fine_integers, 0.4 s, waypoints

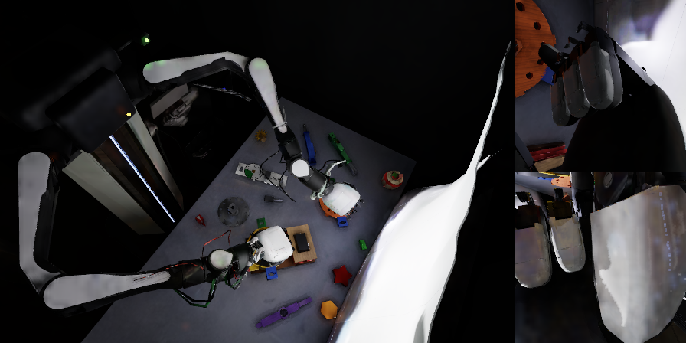R 450 43 83, -20 18 -96, -64 -77 -1, 13, tips 11 89 76, 10 51 80, 20 75 15, 38 74 5, 55 71 -2. L 562 327 58, 1 27 -96, 100 -8 -1, 32, tips 23 -99 75, 22 -41 77, 18 -72 14, 37 -71 3, 52 -70 -7. Camera 555 -161 951, -28 41 -87, 83 56 0
44997,4336,8277,-28373,10239,3825,1304,1062,8906,7571,979,5074,8014,1957,7450,1452,3777,7352,533,5526,7060,-231,56222,32677,5842,-21563,-19952,-2892,3201,2288,-9898,7539,2188,-4113,7667,1843,-7250,1393,3665,-7147,253,5165,-7022,-651

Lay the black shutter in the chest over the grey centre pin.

44924,4410,8078,-28421,10248,3674,2536,1031,9141,7636,972,4971,8055,1956,7450,1451,3777,7352,533,5527,7060,-230,56213,32675,5835,-21560,-19959,-2882,3749,2292,-9870,7534,2193,-4174,7649,1843,-7250,1393,3666,-7147,254,5166,-7022,-650
